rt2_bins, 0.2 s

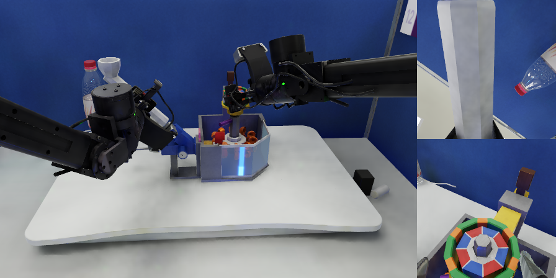R 490 -89 196, 81 44 -38, 48 -88 1, 72. L 461 142 204, 100 0 1, 1 71 -70, 24. Camera -209 29 465, 88 -6 -48, -7 -100 0

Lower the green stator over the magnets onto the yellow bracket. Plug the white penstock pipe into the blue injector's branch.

0 109 134 139 123 135 142 41 128 124 123 129 128 128 255
